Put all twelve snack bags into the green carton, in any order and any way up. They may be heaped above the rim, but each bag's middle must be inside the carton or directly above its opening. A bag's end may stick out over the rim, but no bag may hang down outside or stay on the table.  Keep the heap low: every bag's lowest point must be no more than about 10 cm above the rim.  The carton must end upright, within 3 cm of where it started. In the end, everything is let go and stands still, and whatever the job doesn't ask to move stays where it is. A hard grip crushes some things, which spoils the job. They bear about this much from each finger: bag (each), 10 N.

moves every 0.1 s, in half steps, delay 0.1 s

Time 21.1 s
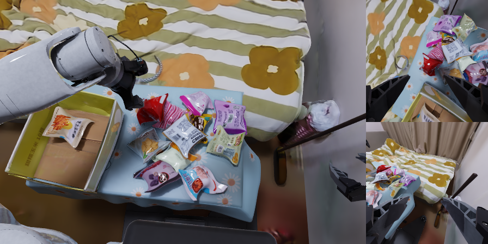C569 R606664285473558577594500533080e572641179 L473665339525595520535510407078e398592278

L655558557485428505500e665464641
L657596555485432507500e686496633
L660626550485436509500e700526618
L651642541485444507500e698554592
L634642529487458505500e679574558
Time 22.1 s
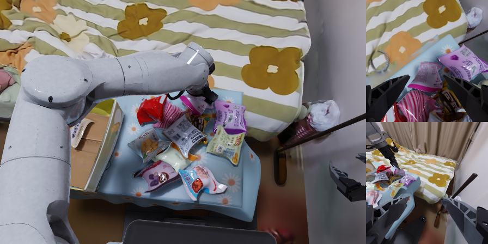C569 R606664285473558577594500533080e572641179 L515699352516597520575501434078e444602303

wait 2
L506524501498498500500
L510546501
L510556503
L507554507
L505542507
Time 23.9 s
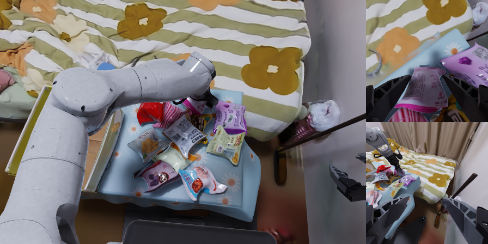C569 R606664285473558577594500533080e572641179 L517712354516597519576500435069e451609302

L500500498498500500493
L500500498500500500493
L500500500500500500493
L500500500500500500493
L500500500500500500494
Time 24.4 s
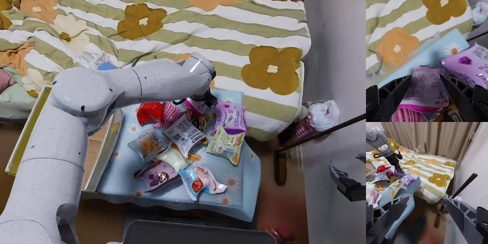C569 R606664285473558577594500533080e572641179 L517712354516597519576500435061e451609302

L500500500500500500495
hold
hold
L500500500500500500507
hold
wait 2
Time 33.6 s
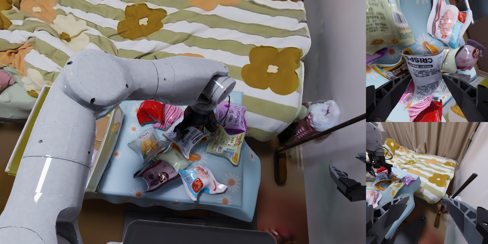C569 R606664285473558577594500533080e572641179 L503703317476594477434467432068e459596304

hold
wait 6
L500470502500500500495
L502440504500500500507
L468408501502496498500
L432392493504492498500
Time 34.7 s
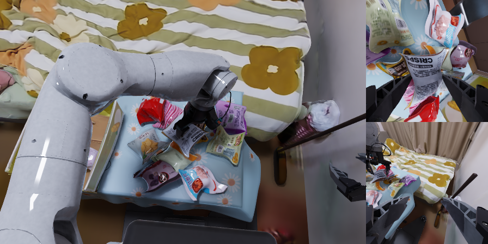C569 R606664285473558577594500533080e572641179 L501693316477595477435467432067e453589303

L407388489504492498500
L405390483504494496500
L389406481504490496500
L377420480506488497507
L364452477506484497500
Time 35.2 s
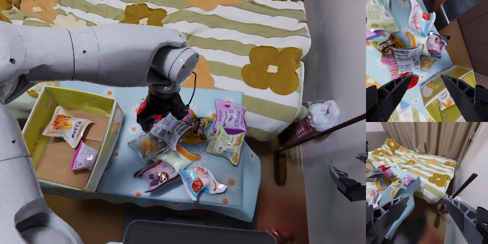C569 R606664285473558577594500533080e572641179 L470667313482596480442473423064e425571297

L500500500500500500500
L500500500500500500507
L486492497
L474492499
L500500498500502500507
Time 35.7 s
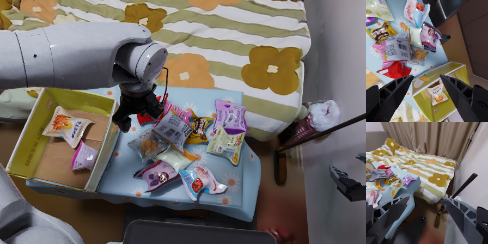C569 R606664285473558577594500533080e572641179 L466666313483597480443474422061e415568291

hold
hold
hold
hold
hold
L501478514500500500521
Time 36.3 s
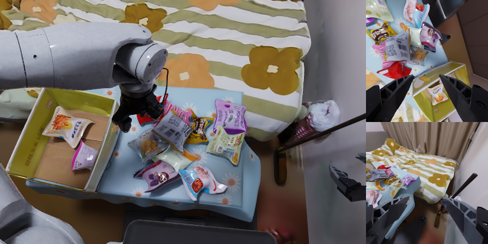C569 R606664285473558577594500533080e572641179 L466666313483597480443474422059e416567291

L503456530500500500521
L506448543502498500512
L506450541e524462498
L506470525e518470498
L499490514
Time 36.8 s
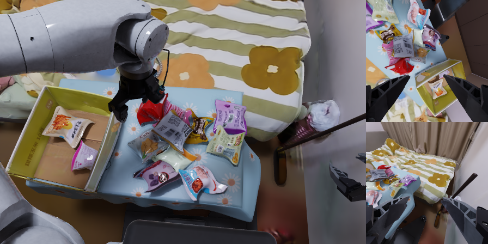C569 R606664285473558577594500533080e572641179 L467656320482596480443473422078e418563291

hold
hold
hold
L504502504500500496500e494508499
L515504508501500488500e480526500
L525504512502500478500e464550499
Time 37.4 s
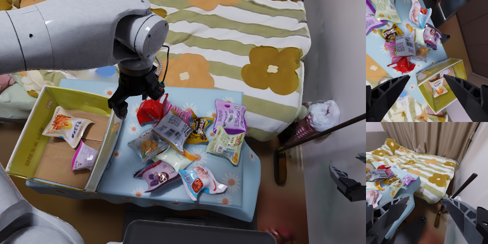C569 R606664285473558577594500533080e572641179 L468656321485597481442476422078e416565290

L526504519503498472500e450570493
L515502528503492470500e445580485
L497500536505486472500e442582474
L474496542508482477500e443574464
L460496538510482481500e450560461
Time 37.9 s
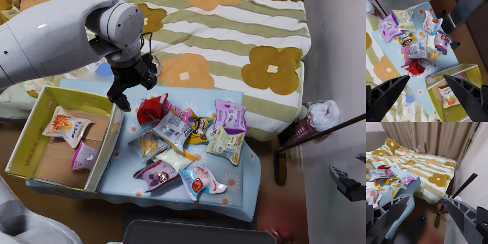C569 R606664285473558577594500533080e572641179 L468656329509599487444494417078e405581286

L457498530507484487500e459544464
L468498517505488494500e476528476
L485500507e491512491
L498500500
hold
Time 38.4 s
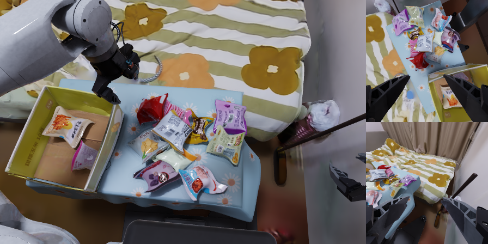C569 R606664285473558577594500533080e572641179 L462656333515599492451500413078e398588281

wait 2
L520500482502498498500
L540500464506498499500
L568500440514498499500
L586500424520496500500e498482498
L595514415534496501500e504488504
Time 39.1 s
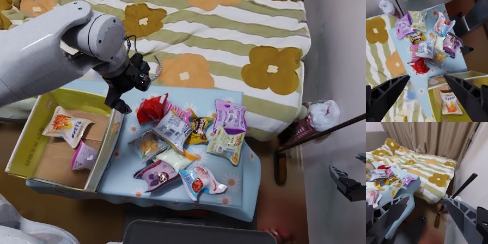C569 R606664285473558577594500533080e572641179 L477657322516599507457513411078e398590280

L590526418546494502500
L575564435555504495500
L536554461533508495500
L505530466
hold
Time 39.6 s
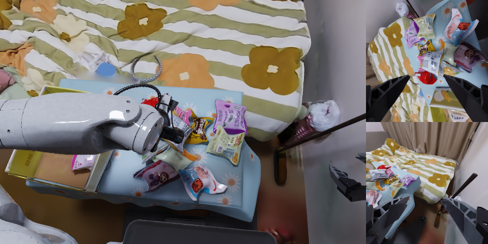C569 R606664285473558577594500533080e572641179 L488665312517592534458538418078e400591282

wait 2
Le505470507
Le511442513
L496498504e517428514
L498498504e521424512
L495498506e525418510
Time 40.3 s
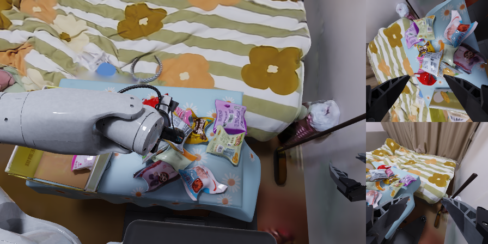C569 R606664285473558577594500533080e572641179 L489665311518593533458537417078e402582284

L491498509e529414509
L489498511e534408505
L487498509e536410501
L487498509504496502500
L489498509502494502500
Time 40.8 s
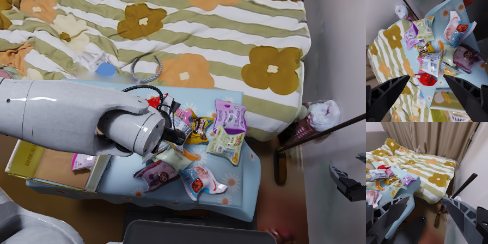C569 R606664285473558577594500533080e572641179 L489665312518593534456538419078e407569285

L493500505
L495500506
hold
hold
hold
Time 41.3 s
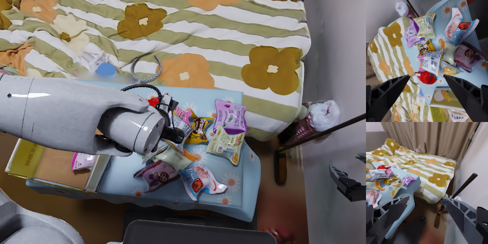C569 R606664285473558577594500533080e572641179 L488665312517592534458538418078e408566285

hold
hold
hold
hold
L511508509519500494500
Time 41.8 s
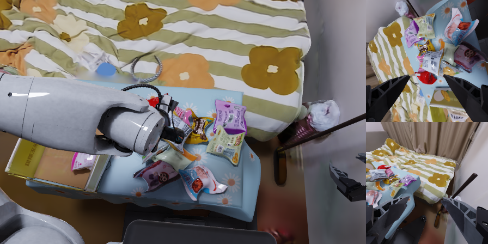C569 R606664285473558577594500533080e572641179 L488665312517593534458538418078e409567287

L523516516535500489500
L520568476541500488500
L519610450550500485500e595618580
L504620440541500492500e600624572
L494620433533500495500e589638557
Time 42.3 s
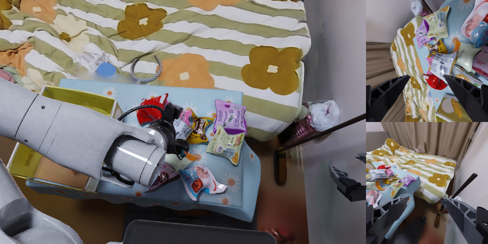C569 R606664285473558577594500533080e572641179 L494676313525575562465566434078e416581294

L491592443522502498500e567612537
L493562453512502501500e540576520
L493532471
L499506494
hold
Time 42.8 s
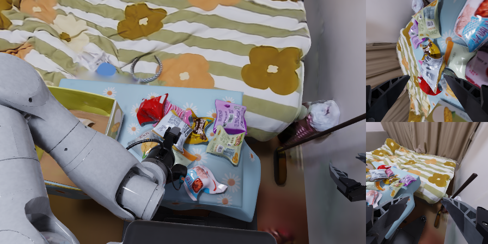C569 R606664285473558577594500533080e572641179 L493686307526570567465571439078e425594299

hold
L502522498500502502500
L506540499
L504540498498502502500e547504517
L502530498e550490519
L502512504
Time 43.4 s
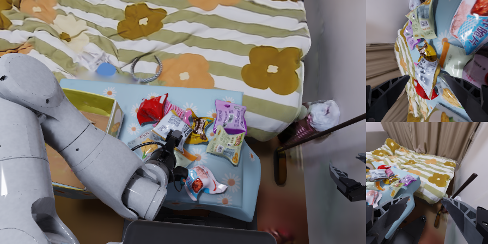C569 R606664285473558577594500533080e572641179 L494693307526570566463570439078e430595301

L500504502
hold
hold
L502502504
L501504506
L501504506e537480510
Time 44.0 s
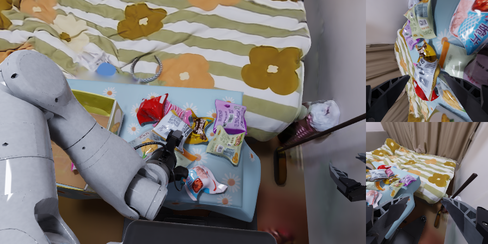C569 R606664285473558577594500533080e572641179 L494694307526571566464570439078e434594302

L502506504e547476513
L503502508
L501504508
L502504504e528486505
L502504504e536484505
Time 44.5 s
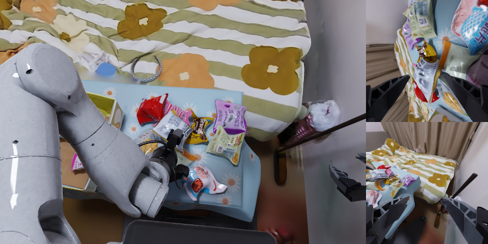C569 R606664285473558577594500533080e572641179 L494695308526571566464570439078e440591304

L501504508
L499504508
L501506506
L504506504e524492502
L502506504e526490503
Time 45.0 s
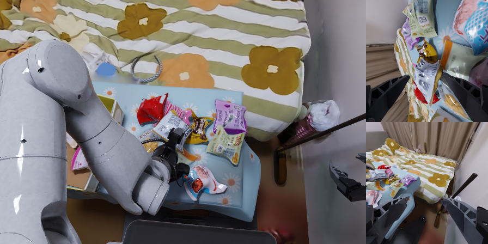C569 R606664285473558577594500533080e572641179 L495696309526571566464570439078e444590304

L501502506
L499504506
L502506504
L502506504
L502506504
